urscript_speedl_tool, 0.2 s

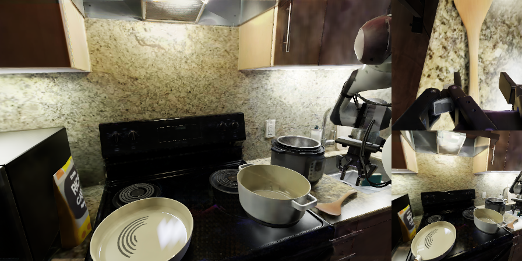R 651 437 741, -23 97 -13, -52 0 86, 51. Camera 534, -1 26 97, 100 3 0

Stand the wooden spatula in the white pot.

speedl(in_tool([-0.009, 0.001, 0.090, 0.00, 0.00, 0.00]), a=5)
rq_move(107)
